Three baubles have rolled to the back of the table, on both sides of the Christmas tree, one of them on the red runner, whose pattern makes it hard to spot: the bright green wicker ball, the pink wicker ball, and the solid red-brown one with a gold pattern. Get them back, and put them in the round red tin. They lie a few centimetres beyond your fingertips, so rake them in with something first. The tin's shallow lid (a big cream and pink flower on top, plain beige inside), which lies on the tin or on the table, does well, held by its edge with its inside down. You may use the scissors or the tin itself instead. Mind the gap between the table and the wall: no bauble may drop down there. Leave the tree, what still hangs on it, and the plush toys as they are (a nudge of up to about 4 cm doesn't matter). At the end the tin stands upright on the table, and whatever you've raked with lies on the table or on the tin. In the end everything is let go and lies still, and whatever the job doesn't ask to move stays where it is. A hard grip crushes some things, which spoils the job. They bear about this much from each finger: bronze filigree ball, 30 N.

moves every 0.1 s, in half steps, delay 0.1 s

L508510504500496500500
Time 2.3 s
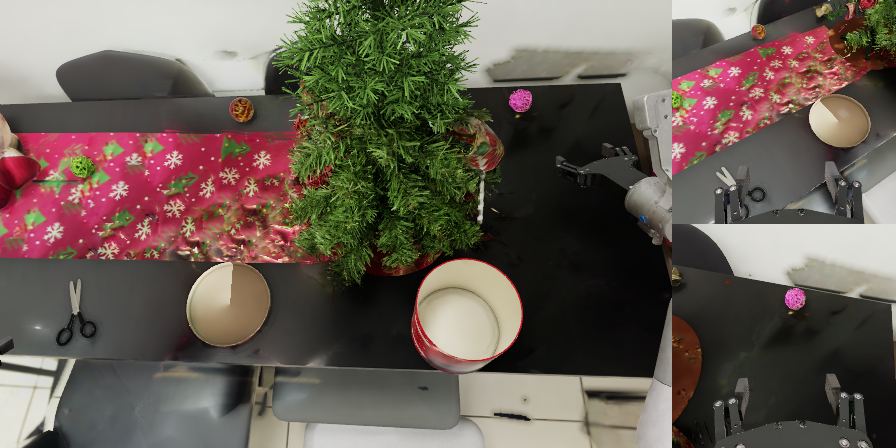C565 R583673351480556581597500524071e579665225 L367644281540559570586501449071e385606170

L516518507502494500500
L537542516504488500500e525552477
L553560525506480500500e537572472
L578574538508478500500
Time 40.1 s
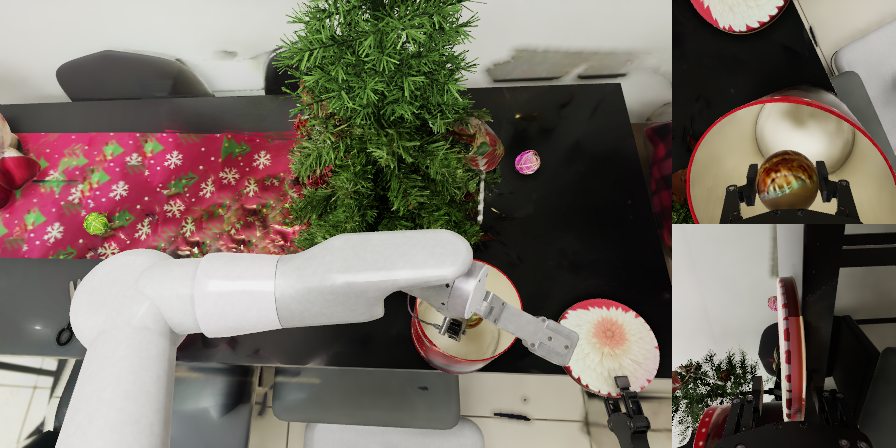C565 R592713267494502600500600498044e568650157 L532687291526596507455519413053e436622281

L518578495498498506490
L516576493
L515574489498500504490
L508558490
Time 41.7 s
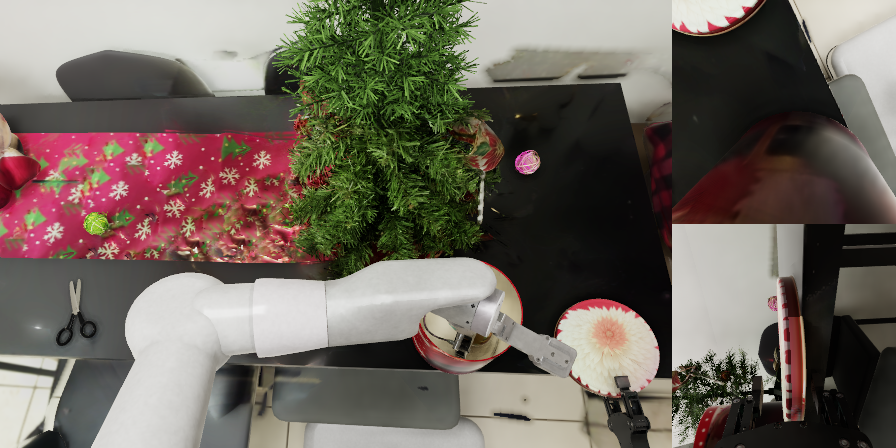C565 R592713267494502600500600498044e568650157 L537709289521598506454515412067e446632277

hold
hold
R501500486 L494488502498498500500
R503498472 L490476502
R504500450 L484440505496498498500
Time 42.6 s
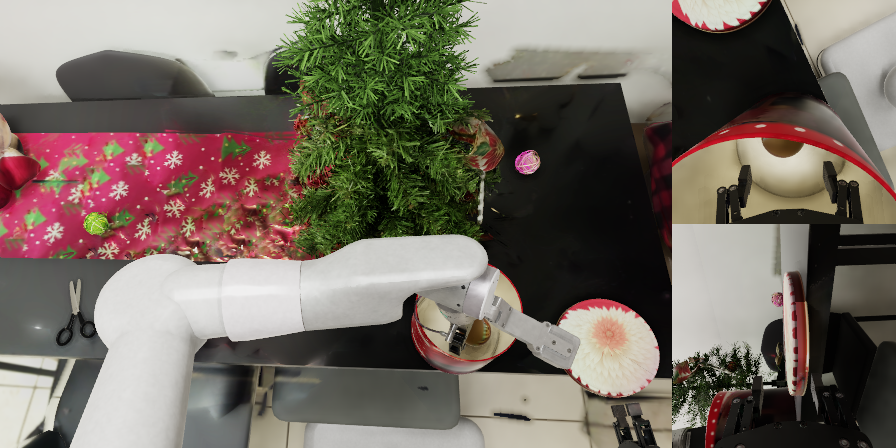C565 R593707255493500600502600500044e568643151 L531688289522598501455511411067e439621281

R498410500503490484500 L476380503498500496500
R495422522503488480505 L470404499e463420510
R494446536501486476505e506486492 L464426498e458428504
R489472566499484472510e517516515 L436460493
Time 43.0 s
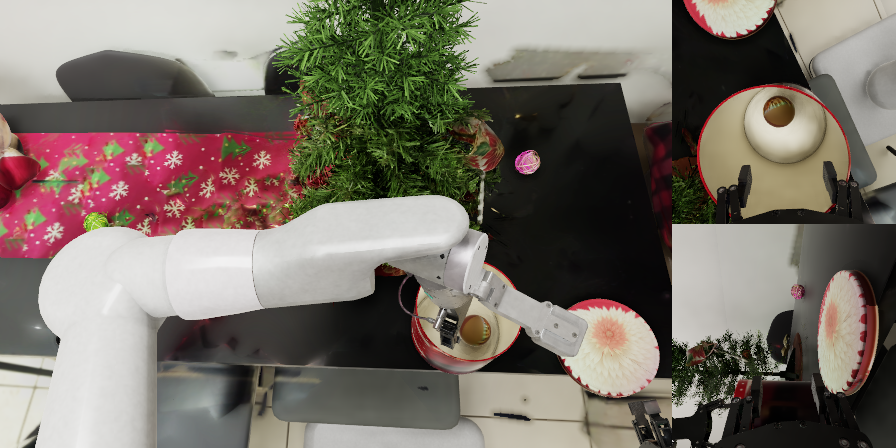C565 R592693259484501599515599502048e570638148 L525669288524597499455510411067e429609283

R490492588498482468508 L417484482502498498500
R484502617498478460512 L389500479500494498500
R479506633498476454508 L373506480500490498500e368482446
R479502645498474452513 L364510489500484498500e363480425
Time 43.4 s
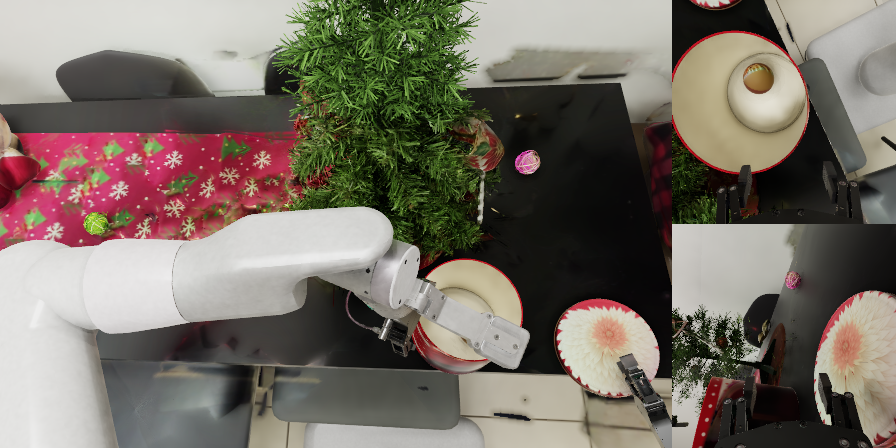C565 R589696279472511595541591501061e578644156 L504668283525597500459511410067e410605275

R479502645498474452509 L358512501502482498500
R479500647496476452506e551552603 L359518509500478496500
R479502645496478452500e543548612 L361522519500474494500
R479492649496482452500 L364524529500468494500
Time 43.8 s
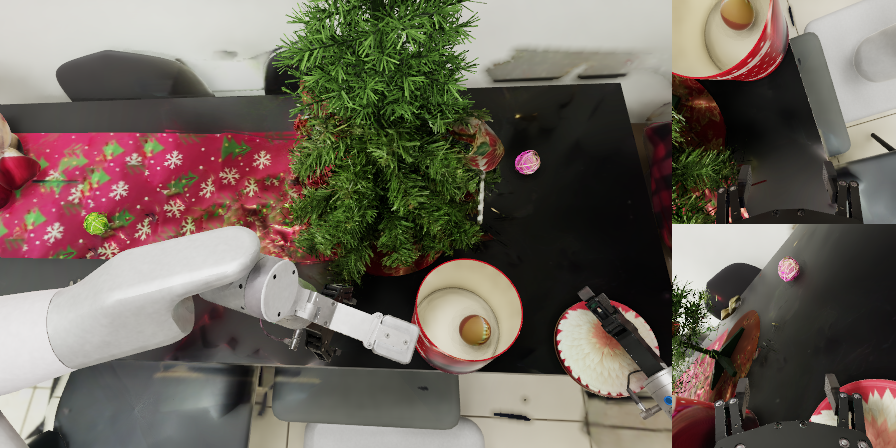C565 R585699303463526589566575505070e588652172 L480670285527596504470512405067e388603259

R477490649494484452500 L366524536500464494500
R475486649497482446500 L368526544500462494500
R479488649497482440500 L369528552498460494500
R481488643499482440500 L373530560498458492500
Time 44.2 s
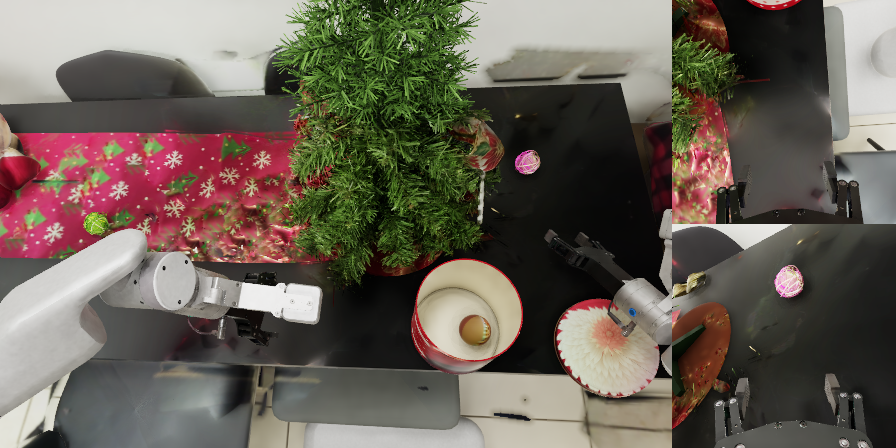C565 R580702330466546582588546511070e596657197 L454675293530595511494513401067e375603236

R481486637501480442500 L377530566498456492500
R484488613500484452500 L375532566500454492500
R489484594502488462500e483488599 L377530566500454490500
R489490562501492474500 L373530562500452490500
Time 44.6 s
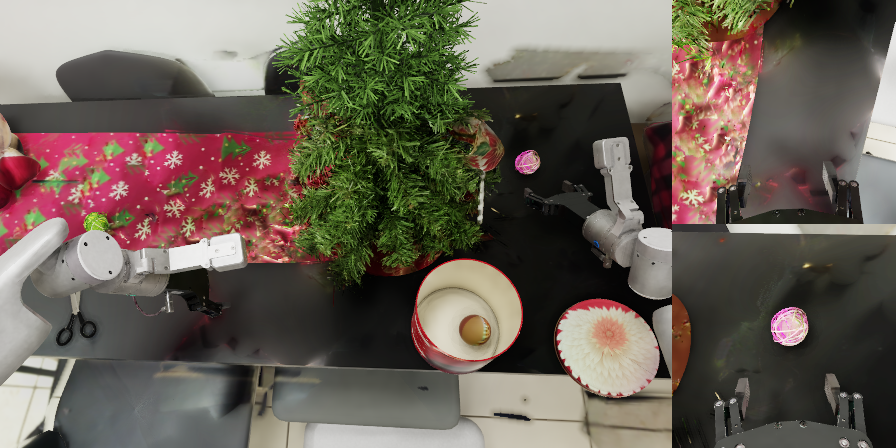C565 R577703355478560577597506523070e597655222 L426682308531593521529512405067e372602226

R488492541501494486500 L373530562502450490500
R495496520500498494500 L371530558504450490500
R498496508 L371528558504450490500e500516496
L369528554505448488500e502522500
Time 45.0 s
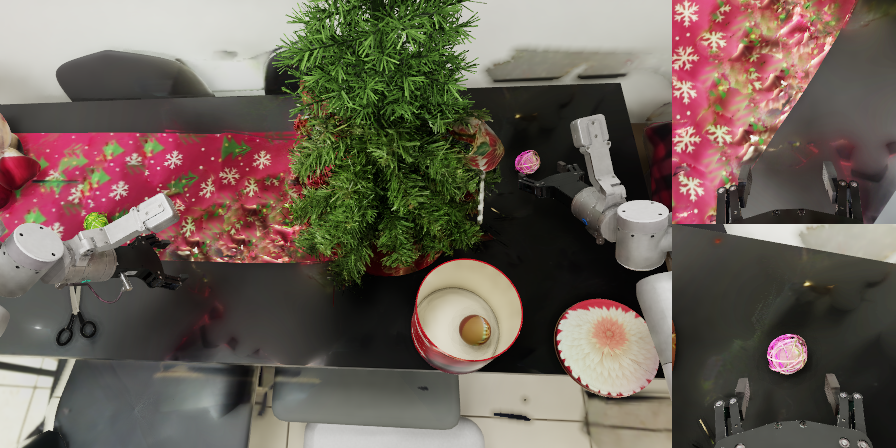C565 R576702360480561576597500525070e595654230 L404687319529590533557511419067e372603224

L371530552507446486500
L368532548507444486500
L368526548509444486500
L372522544511446489500
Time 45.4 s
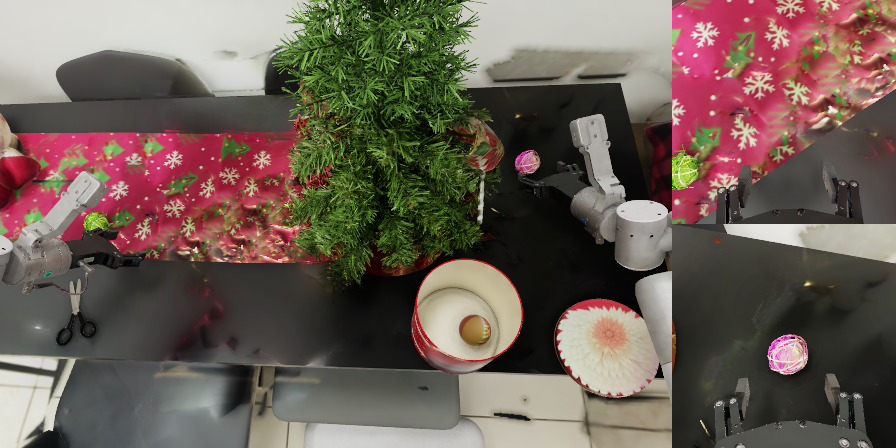C565 R576702360480561576597500525070e595654230 L374693331522584549587506452067e373607227

L376522542511446489500
L398518533508456490500
L419514526508464492500
L447506519506474494500e510530510
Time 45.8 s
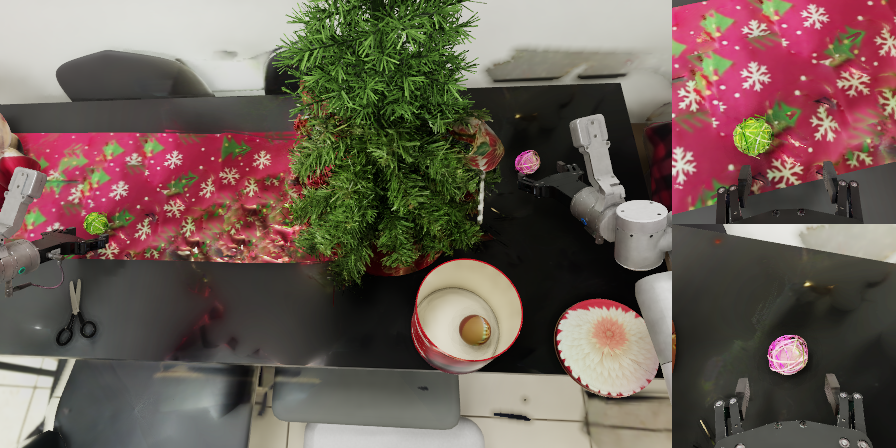C565 R576702360480561577597500525070e595654230 L353697338510580560598501482067e374612231

L465504510504484496500e506524506
L486504505502492496500
L494500502
L500496502
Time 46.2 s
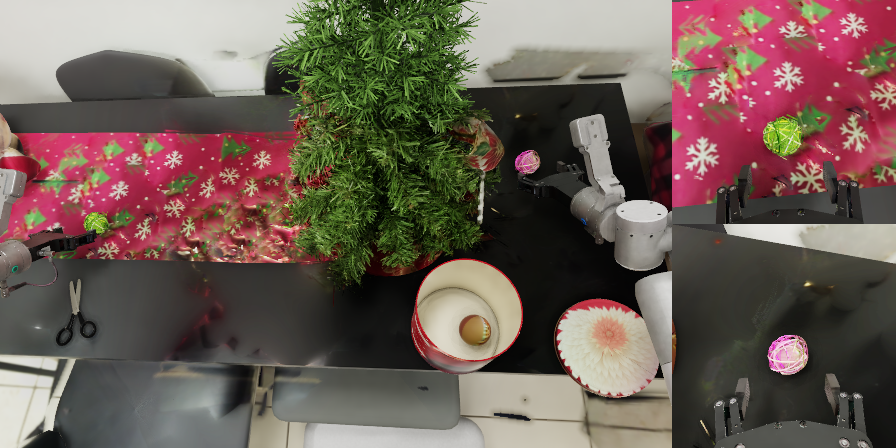C565 R576702360480561577597500525070e595654230 L349698339507579561599500489067e375615232

L500496502
L500496502
L500496502
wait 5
R502508508 L502508508502498500500
R501516516 L501518516502496500500
R497526530 L503536528504492502500
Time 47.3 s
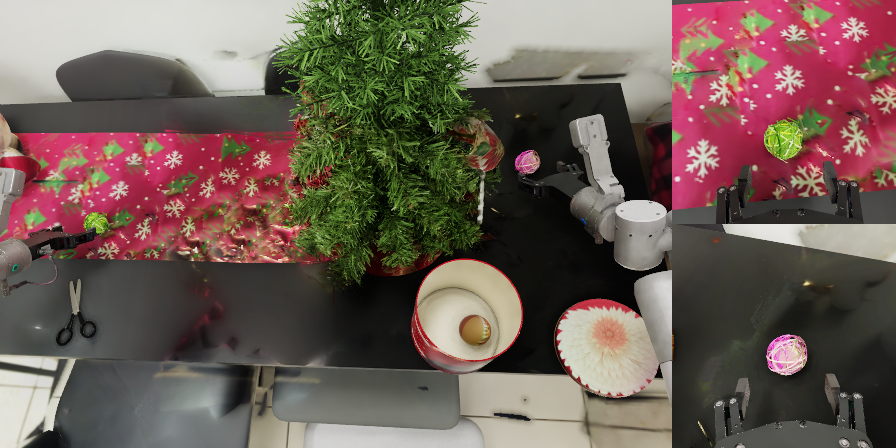C565 R576703361480561576597500525070e594654231 L349698340506578562600499491067e376616233

R492532542 L502546538506490502500
R488532547 L506552538504492500500
R486528549 L504550538504492500500
R486520539 L502538532504494500500
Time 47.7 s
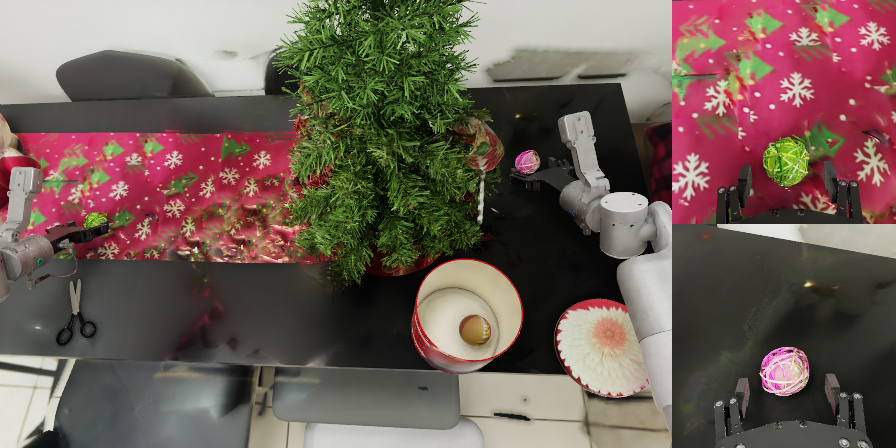C565 R575711370480561576597500525070e589653239 L349708348502576565600500497067e381623241

R491514530 L503530522
R495508518500500500461 L500516510500498500467
R498502508500500500461 L502508504500500500467
R498498504500498500472 L498502500500500502476
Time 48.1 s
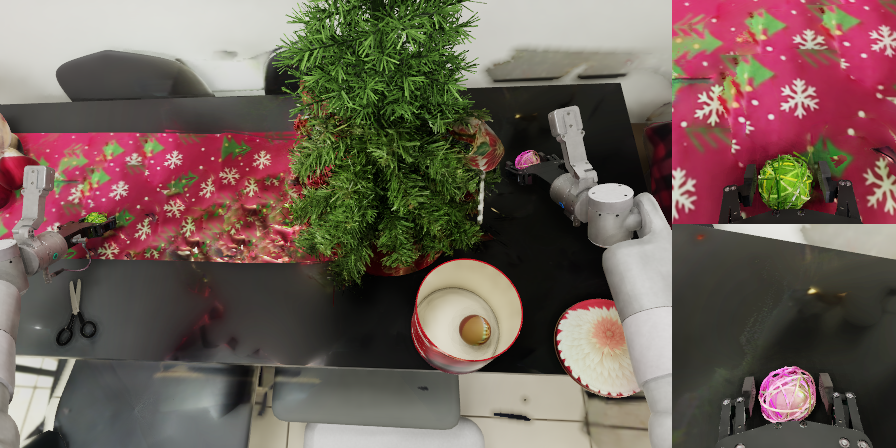C565 R573713373480561576597500525041e586652244 L350711351501575566600500499046e385627246

R500498502500498500491 L500502500500500502488
R502498502500500500491 L500502500500500500488
R502500500502500500491 L498504498500500500488
hold
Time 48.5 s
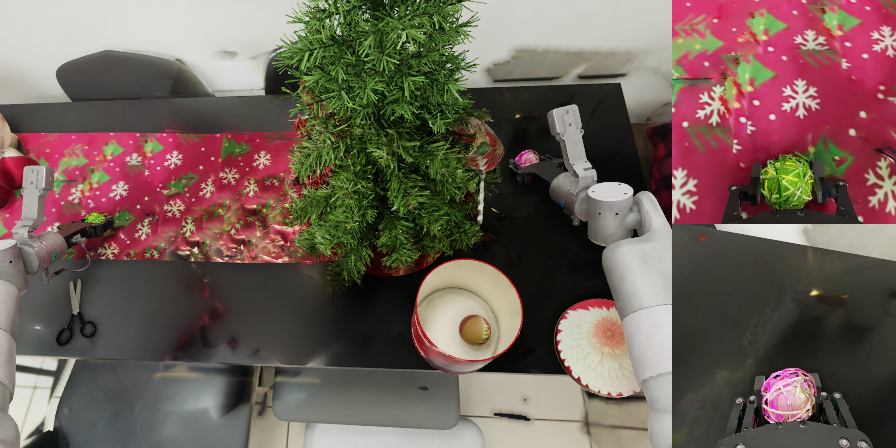C565 R573712374480561577597500526040e586652245 L349711351501575566600500499047e385627246

hold
hold
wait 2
R500486500
R500474500
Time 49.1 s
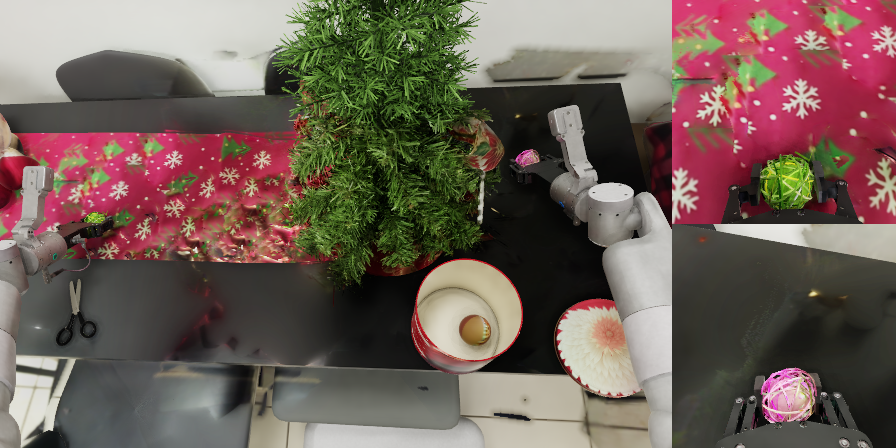C565 R573712373480561576597500526040e586652244 L349711351500575566600500499047e385627246

R500446498500498498490
R502430496
R505434482500488494490
R506452466500478490490
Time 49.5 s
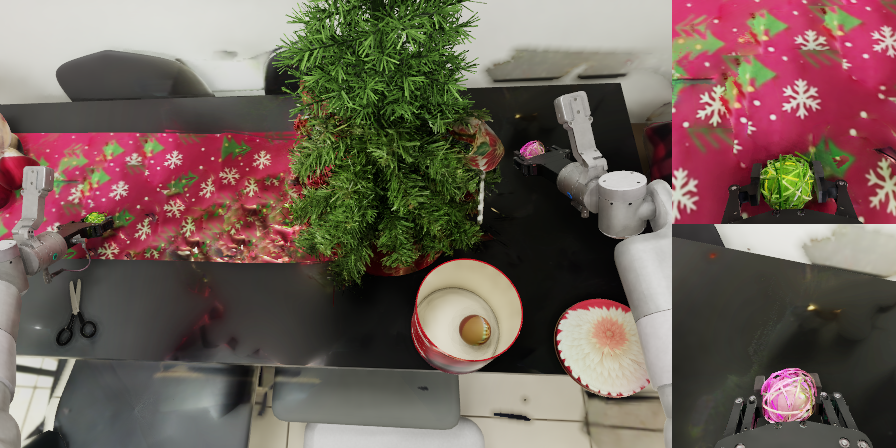C565 R573702372478562576596500528040e591651242 L349711351500575566600500499047e385627246

R511460442499466484490
R512460424499456480490
R513450405499446474490
R507440390499436470490
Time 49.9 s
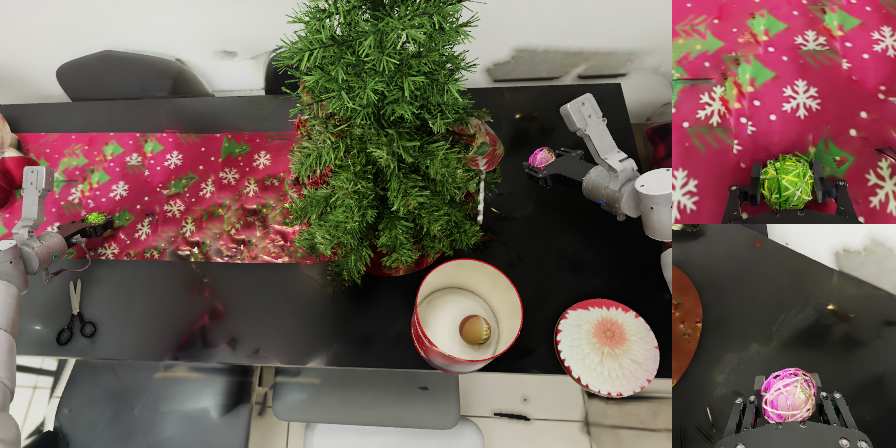C565 R573692357463566565581489558040e605642234 L349711351500575566600500499047e385627246

R498430386500432466490
R493424388502432464490
R475420391506432466490
R467422394508434468490e534440468
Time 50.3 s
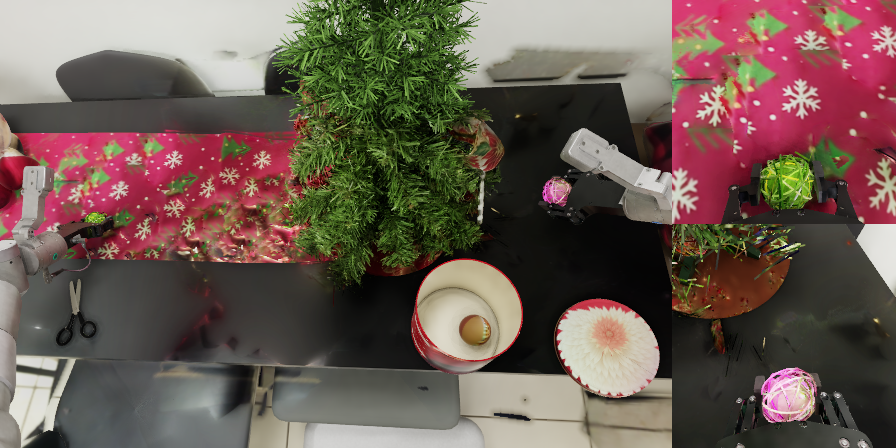C565 R570680336452575546545476586040e617629227 L349711351500575566600500499047e385627246

R445434397512432469490e523454475
R429444402518432469490
R408460405522432469490
R400470411521434471490
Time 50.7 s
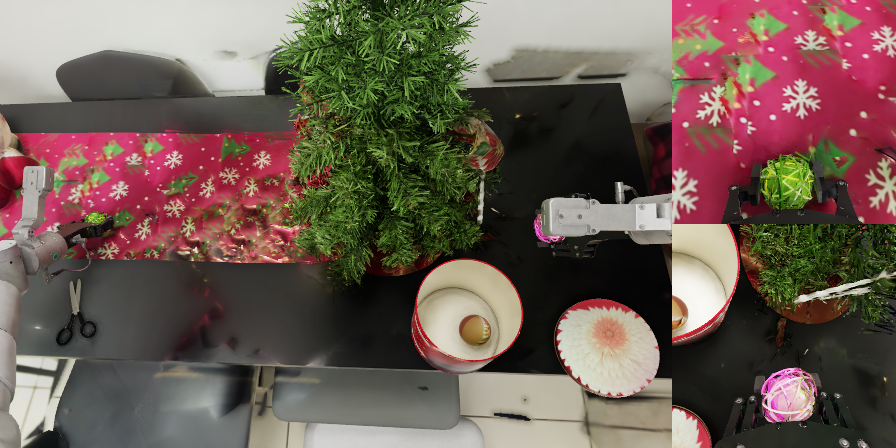C565 R558668315452583530493463593040e621620222 L349711351500575566600500499047e385627246

R396480419521438475490
R397484429523444477490
R411490442519454483490e493498530
R424492454517462489490e492494532
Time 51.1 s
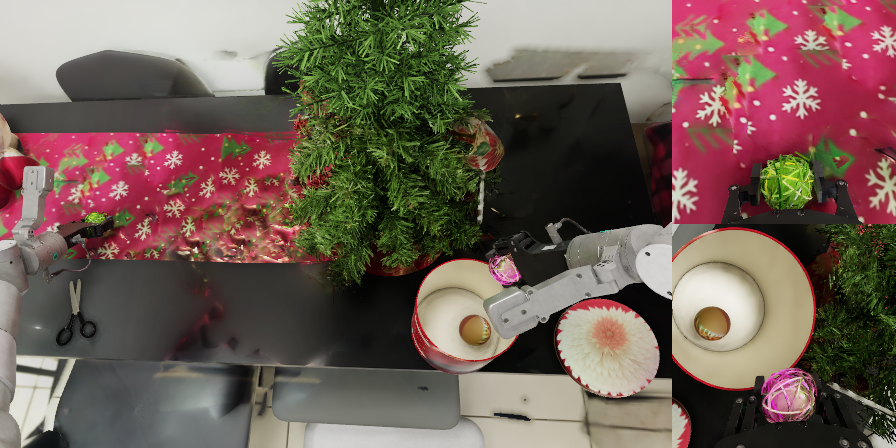C565 R539666299457587523450456575040e621619224 L349711351500575566600500499047e385627246

R453490476514476493490
R465492484508484496490
R482498493504492498490
R490498496e500492508
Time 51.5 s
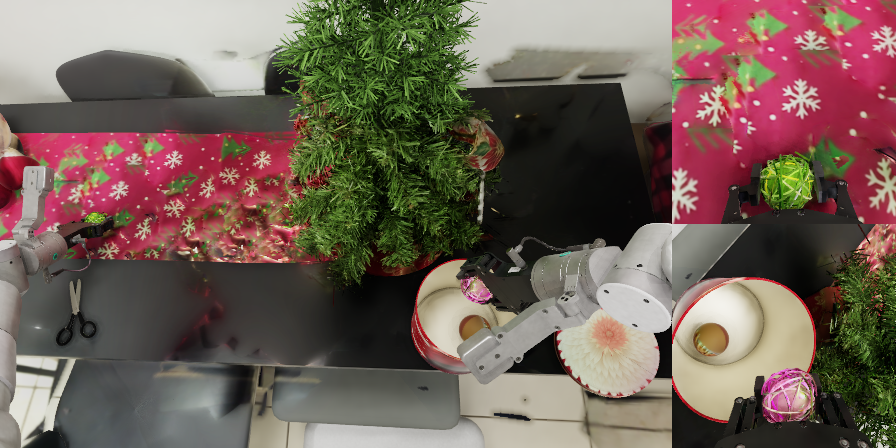C565 R531665294458588523437454563040e620619228 L349711351500575566600500499047e385627246

R496498498e502490504
hold
hold
hold
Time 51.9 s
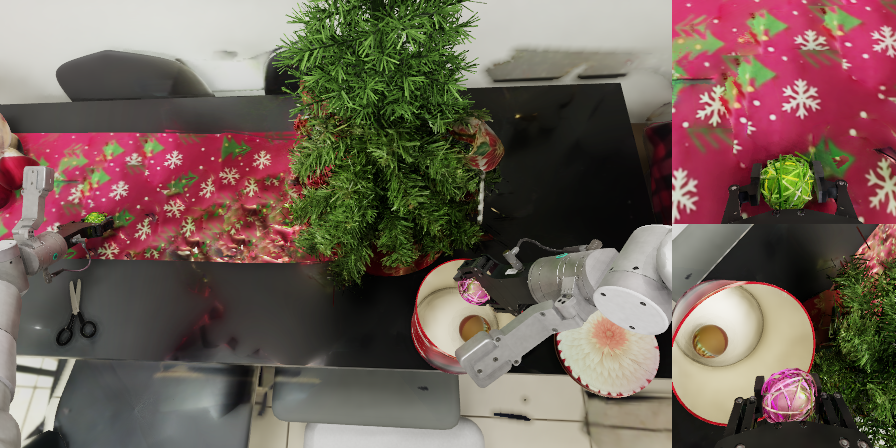C565 R530665294458588523437454562040e620618229 L349711351500575566600500499047e385627246

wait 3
R496512498498500498490
R492526496
R483556489492500496490 L500486500
R479580485488500493490 L500472500
R477594481486498493490e483520529 L500446500500502502490
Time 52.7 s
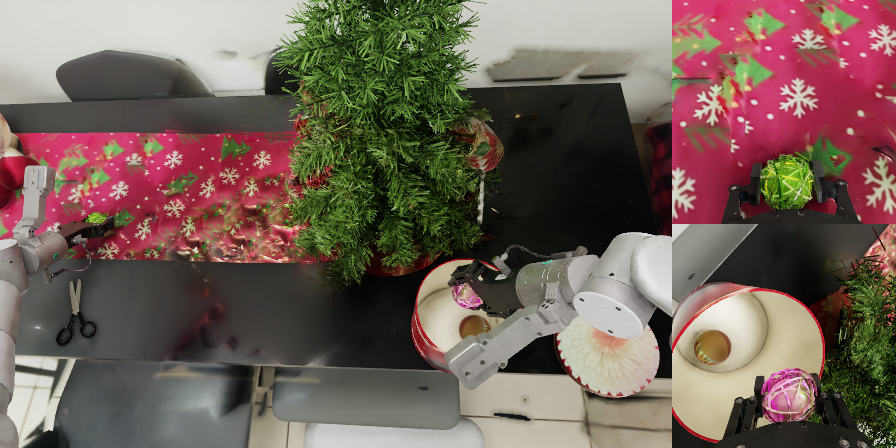C565 R528674293461590520435458564040e618621232 L351711351501576565600500498047e384625244

R479596481486500493490e483516527 L498426502
R487588489488502493490 L520426499500514506490
R485584489488502495490 L543440490496528508490
R489586485488502495490 L571452477491544514490
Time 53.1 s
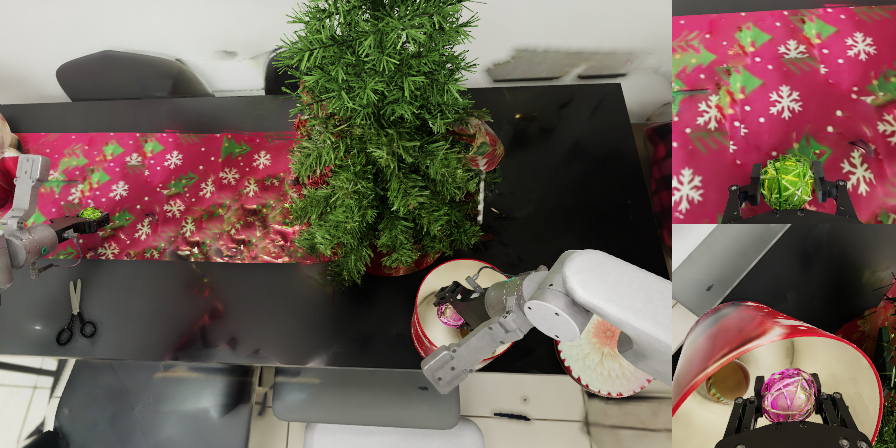C565 R525690291465593514434465567040e615625236 L355701349504578563600503490047e379620239

R491586486488504495490 L590456466487554517490
R495566488490504498490 L610454457487562517490
R496546492492502500490e491504512 L618450454487566519490
R500522496496500500515e497492512 L619450448489566519490e487480473
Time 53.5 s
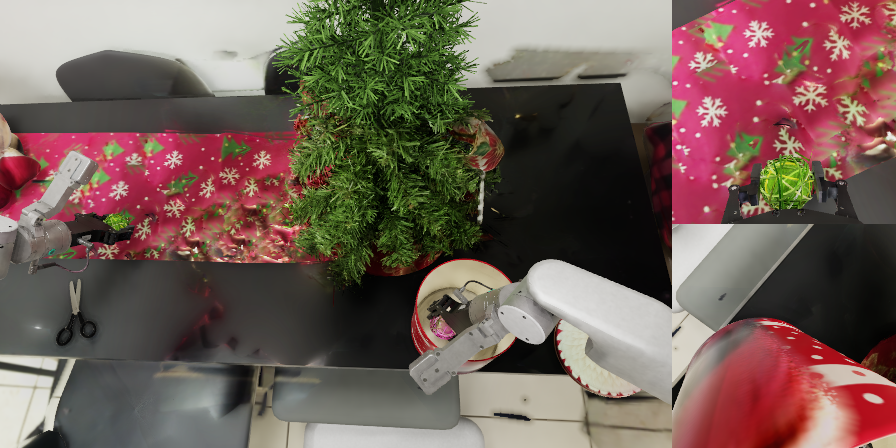C565 R523704288467594508435471570040e611630238 L375695340517586549586511450047e375613234

R502506502500500498515 L621448448493564516490e491486476
R502498502500500500511 L619450442495560514490
L617452438495560514490
R502488502 L613450435499556514490
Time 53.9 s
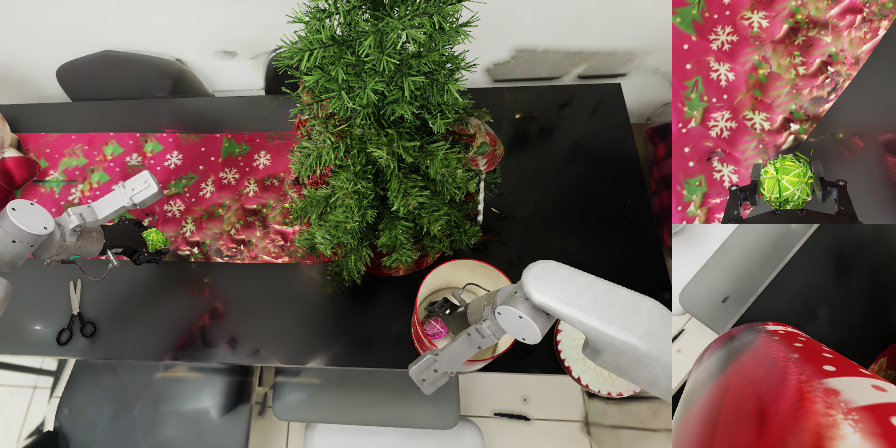C565 R523706288467594507435472571053e611629239 L403687325525592529548514414047e373609230

R502476504502500500500 L611450433501554512490
R508444508504500502500e516466501 L610450427504552508490
R512420509504498502500e522454497 L608450425506550506490
R523398517508500502500 L610452427508548506490
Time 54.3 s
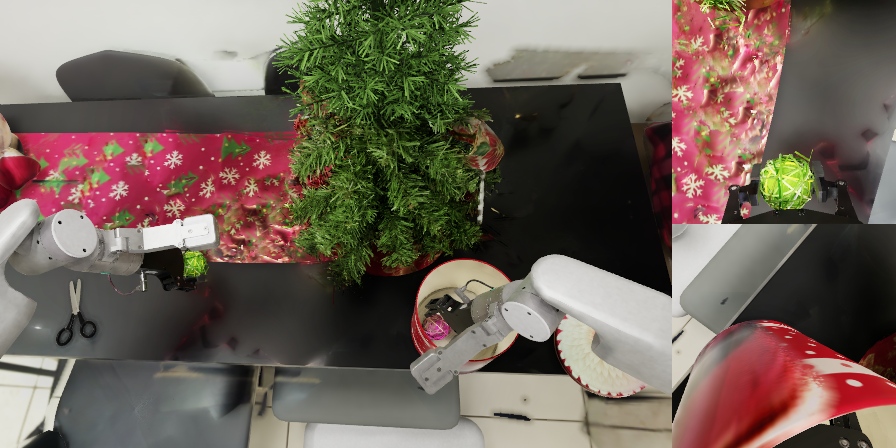C565 R524696289466594508435471570053e614625238 L426679309528594519512516402047e373606228

R523388517508500504500 L615454434510546506490
R531386516508500506500 L623458446512540509490
R533388516508500508500 L630462454511538511490e521542561
R543408514508502506500 L638464463511538511490e538552592
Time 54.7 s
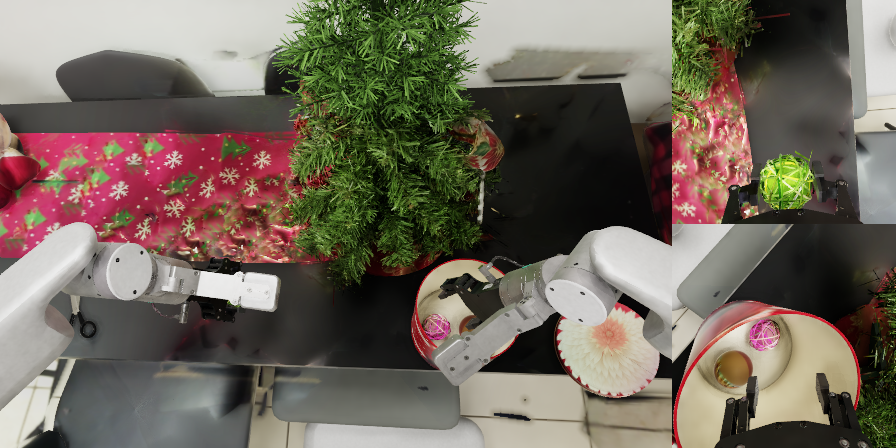C565 R529674291461591511437465569053e619615234 L449672297525595516481521404047e376608235

R550426510506502504500e524450459 L644470467512534509490
R574454506502502502505e527450443 L645472477511532511490
R596468509504502500505 L645476483511530513490
R622482506502504498508 L645478491513528515490
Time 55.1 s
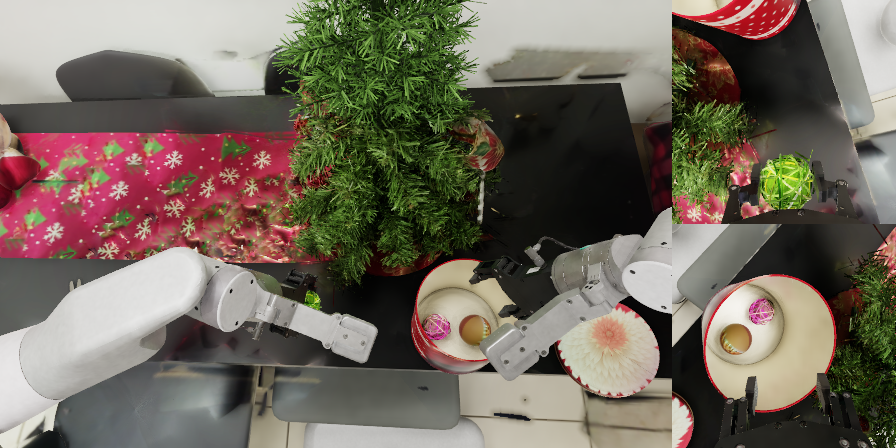C565 R539664291458590513437461568056e623608225 L475669291522596516462524411047e387614255

R636486505500504498505 L640480501515526517490
R644490503500506498508 L640482505515524517490
R644492501500506498505 L640484509515522517490
R626492500498504498506 L624486510513518515490
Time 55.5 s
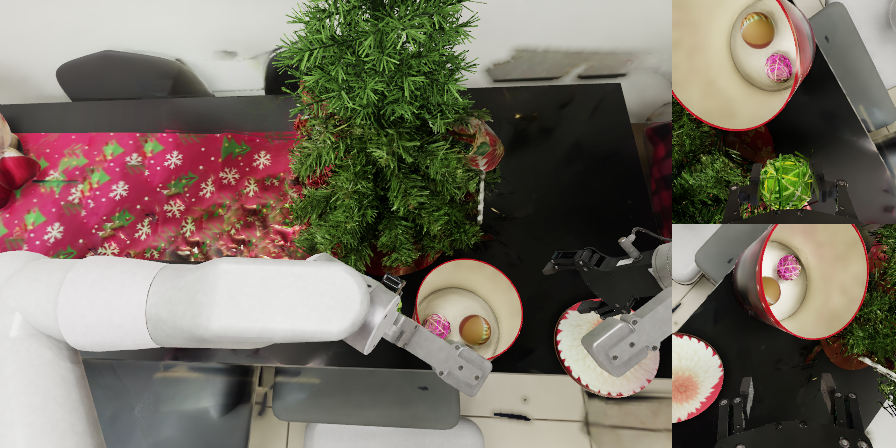C565 R565661292459590514437461567064e626601211 L503667290514597521445526421047e415605278

R608492499 L606488511513514513490
R570494501 L570490509510508508490
R548498500 L546492506506506504490e556458503
R520500499 L520494509e522468499
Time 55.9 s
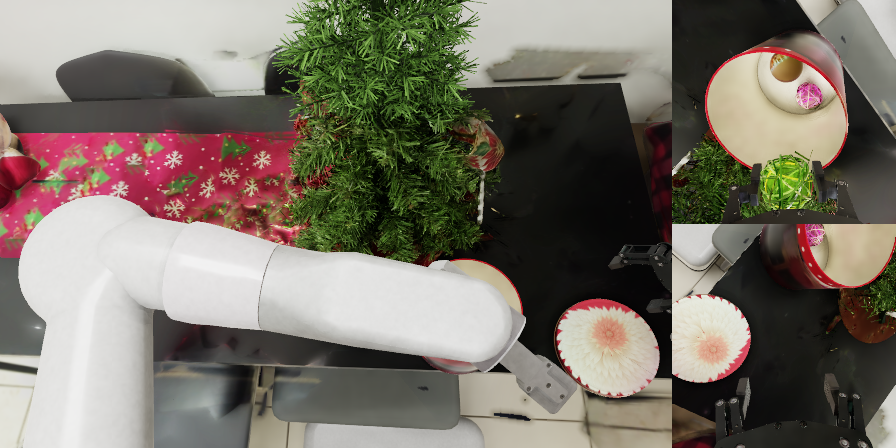C565 R583660292460590514438462568069e626598205 L522666290509596526436526428047e439597285

R510500498 L505490512
L500492506
L500494506
L500494506
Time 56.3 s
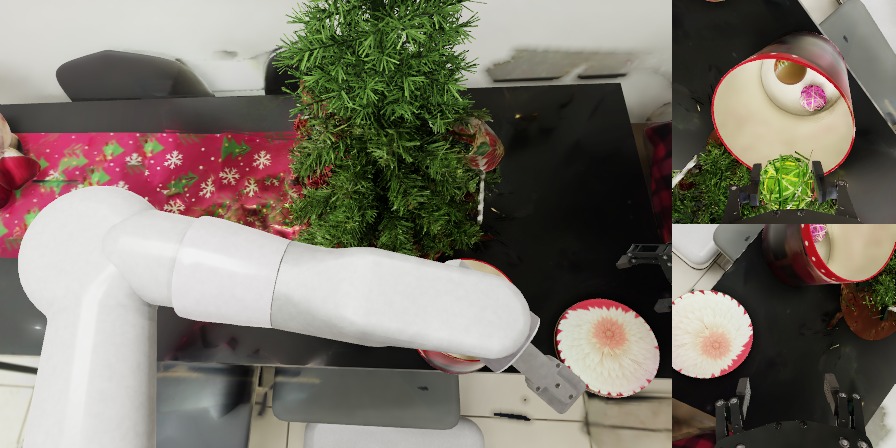C565 R585659292460590514438462569069e626598204 L523666291508596527435526429047e441594285

L502494504
L502494504
L502496502
hold
hold
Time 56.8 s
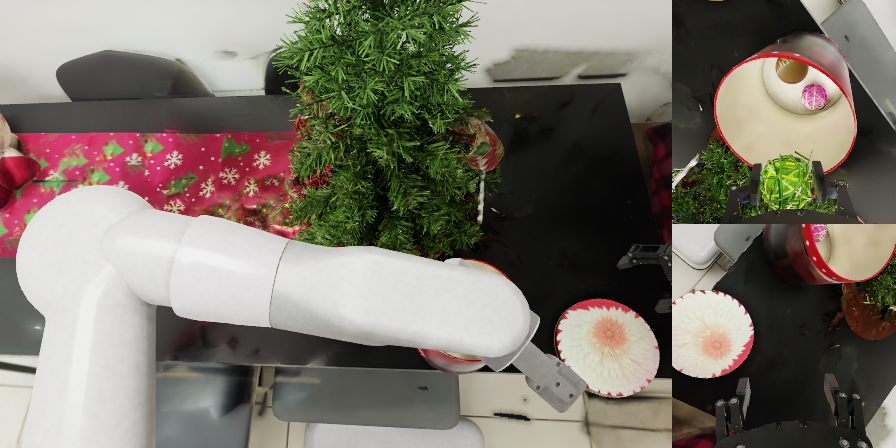C565 R585659292460590514438462569069e626598204 L523665291508596528435526429047e441594285

hold
L504508502500504500490
L508516502500508502490
L514540505502516506490
L522558507506526506490e528496499
L522576509506532508490e532500500
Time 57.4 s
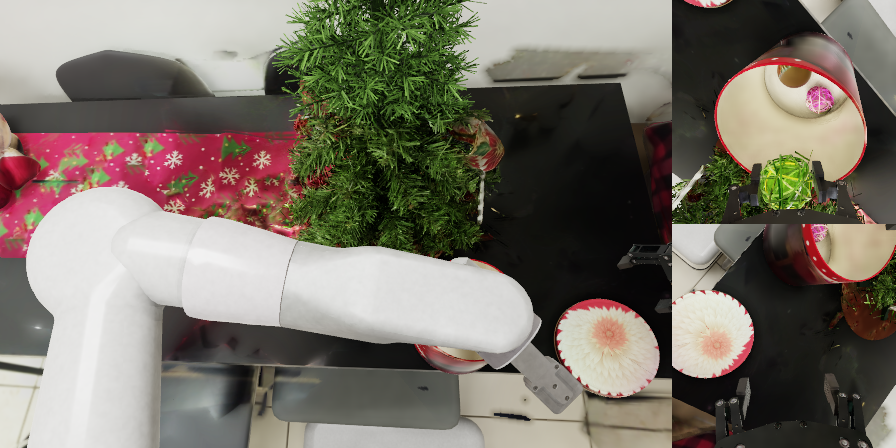C565 R585659292460590514438462569069e626598204 L526670292510595528429526435047e443595285

L517582517510536510490
L515584515510534510490
L510582510508532510490
L505580514508532510490
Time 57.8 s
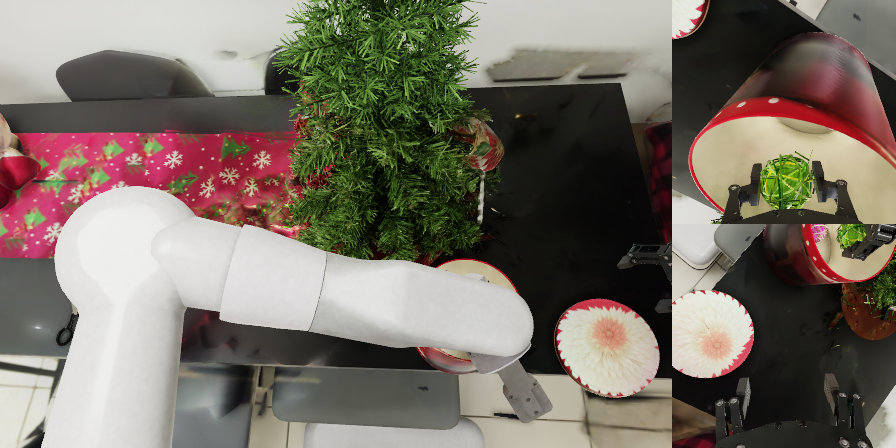C565 R585659292460590514438462569069e626598204 L530685296512594532414525457047e449598285

L503580516510530510490
L499574516510528508490
L497570514510526508490e506546496
L494550510508518506490e498544498
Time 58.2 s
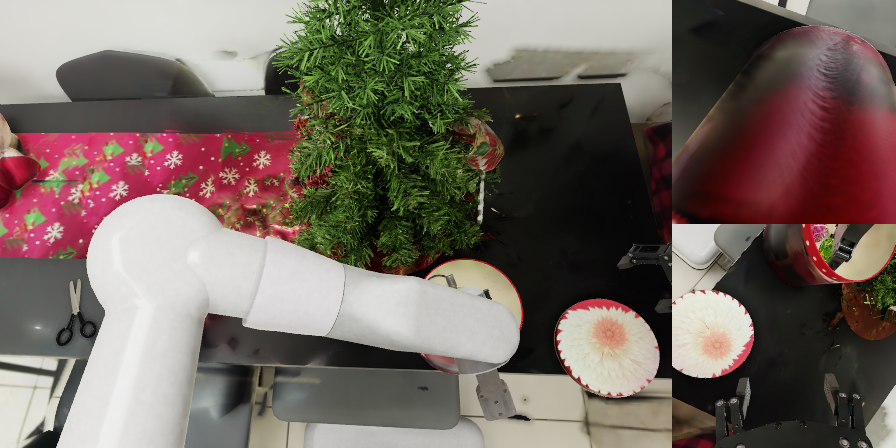C565 R585659292460590514438462569069e626598204 L531700300514592536405522478047e453603284

L494538500502510504490
L496518502502504502515
L498506500500502502515
L500500496500502500512e492520498
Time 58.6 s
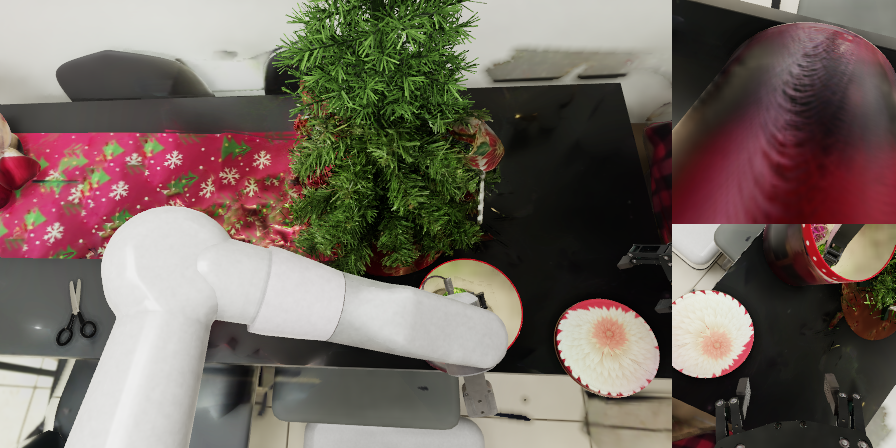C565 R585659292460590514438462569069e626598204 L531706301514592537403521485053e452608284

Le488524497
L498504492
L500502494
hold
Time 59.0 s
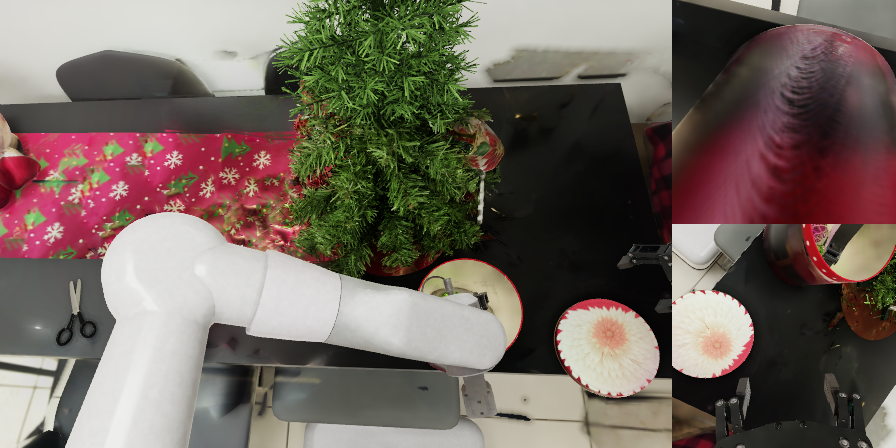C565 R585659292460590514438462569069e626598204 L531705301514592537403521485060e451610284

hold
hold
hold
hold
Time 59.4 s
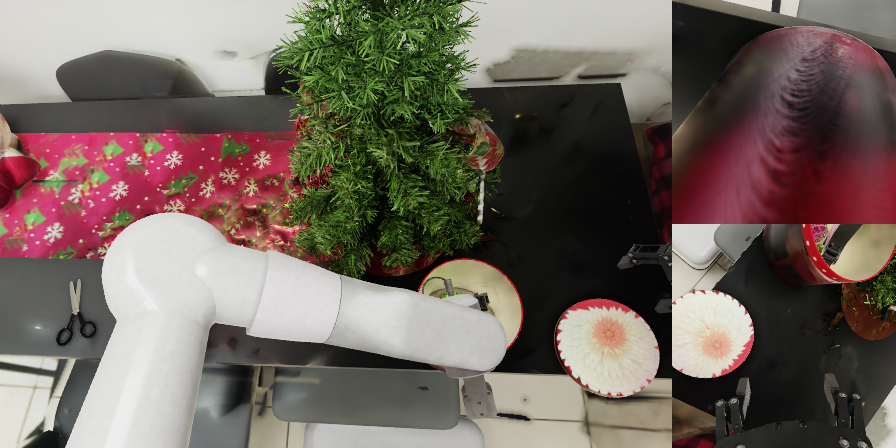C565 R585659292460590514438462569069e626598204 L531706301514592537403521486060e451610284

hold
hold
L500490498
L500480496500500502500
L500450492
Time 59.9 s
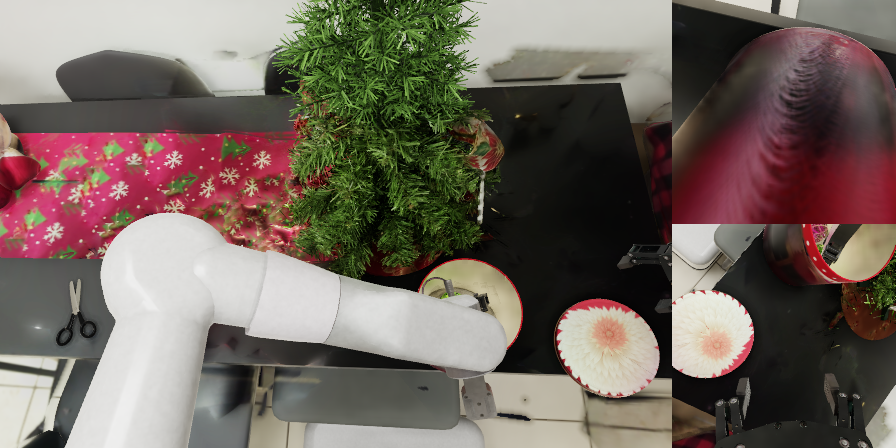C565 R585659292460590514438462569069e626598204 L530704300514592537403520486060e450610284

L501424488
L501402486500500498500
L497390486e476442503
L493386484
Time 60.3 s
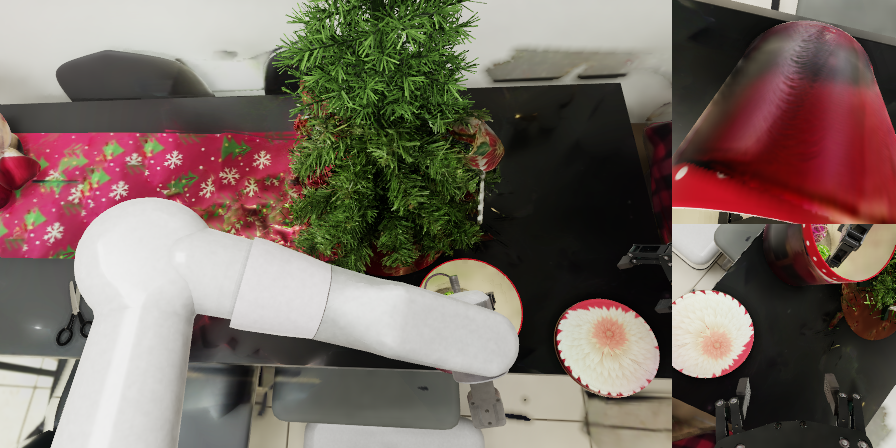C565 R585659292460590514438462569069e626598204 L530689297513592536403519485060e448601285

L489388483
L483406485
L479422489e473424489
L464438490500500498508e465424486
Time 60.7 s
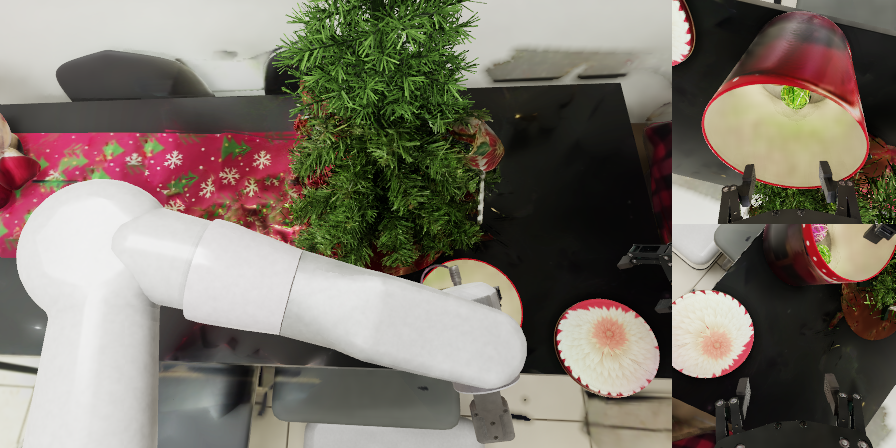C565 R585659292460590514438462569069e626598204 L526668292514593535403520485060e442589284

L454440500502500498508
L460458500502500500508
L474470499e477454483
L488486497e493464488
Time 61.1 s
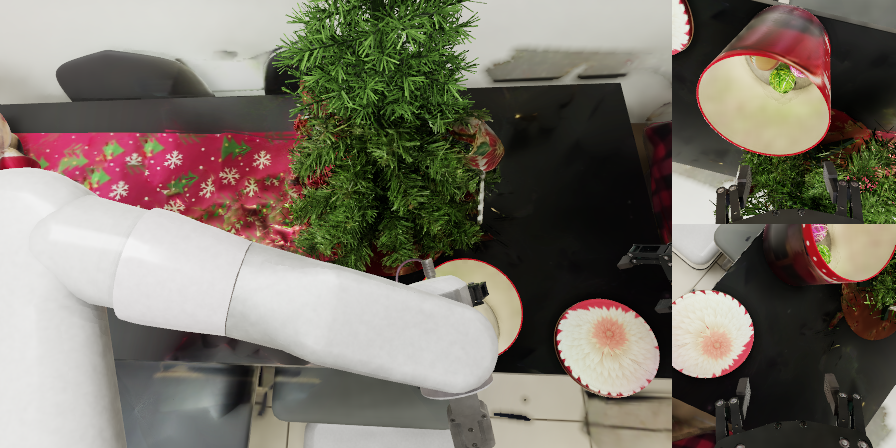C565 R585659292460590514438462569069e626598204 L519660291514592536403520485069e435580282

L494494506
hold
hold
hold
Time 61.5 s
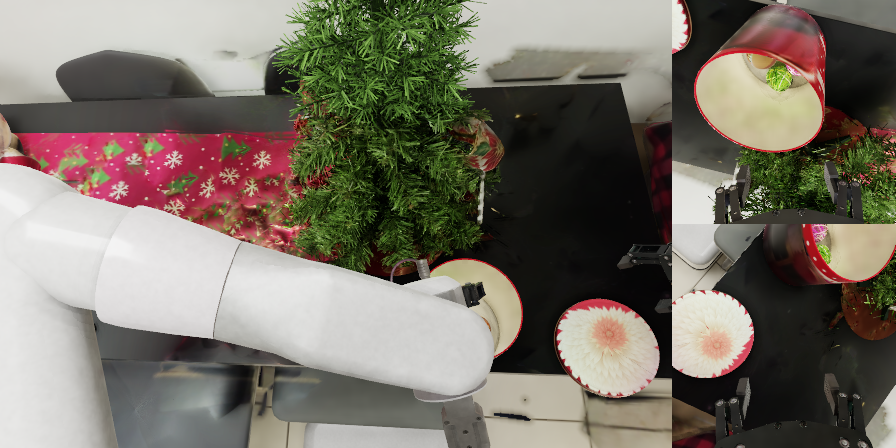C565 R585659292460590514438462569069e626598204 L518658291514592536403520486069e434576280

hold
hold
hold
hold
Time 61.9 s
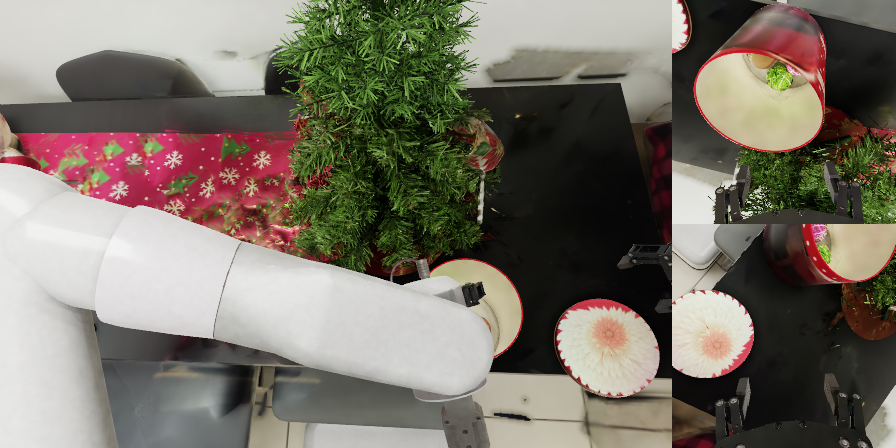C565 R585659292460590514438462569069e626598204 L518658291514592537403520486069e434576280

hold
hold
hold
hold
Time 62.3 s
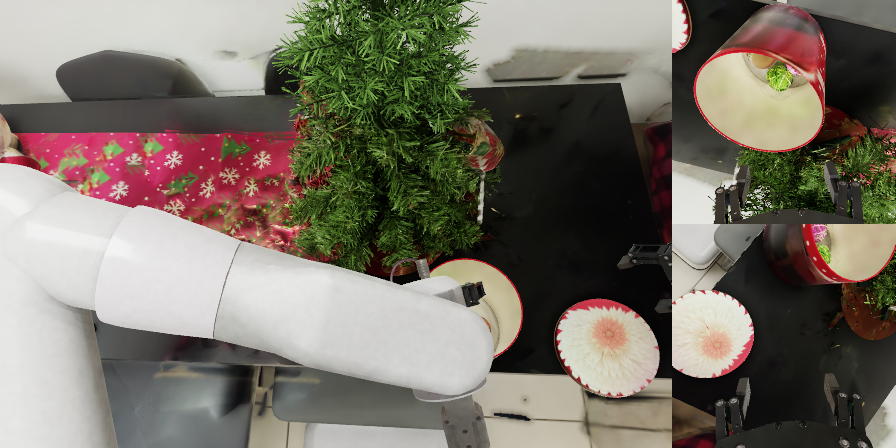C565 R585659292460590514438462569069e626598204 L518658291514592537403520486069e434576280

hold
hold
hold
hold
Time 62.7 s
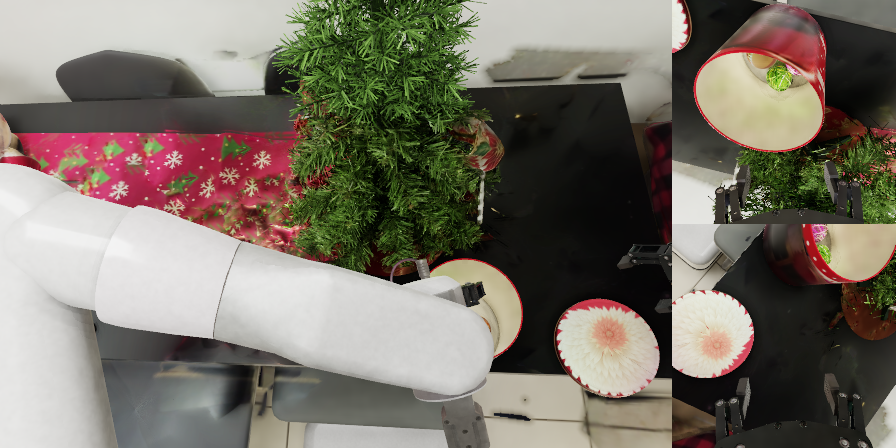C565 R585659292460590514438462569069e626598204 L518658291514592537403520486069e434576280

done
